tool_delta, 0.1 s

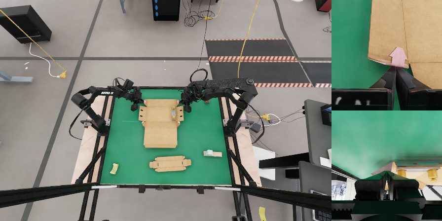R 104 986 512, -71 70 3, -4 0 -100, 0. L -181 988 520, 70 71 -3, -3 -1 -100, 0. Camera 1027, -1 91 41, 100 1 0

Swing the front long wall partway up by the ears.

R506502482500500500500 L494502481
